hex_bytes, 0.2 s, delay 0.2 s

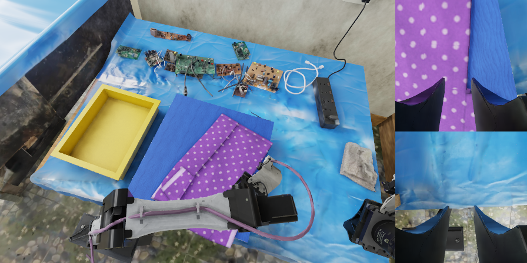R 382 553 36, 17 83 54, 95 1 -31, 30. L 126 653 131, 21 81 55, 79 19 -58, 33. Camera 814, 0 88 47, 100 0 0

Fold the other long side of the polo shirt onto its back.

800800800800800800A7C7F684681C7877F279B9B6
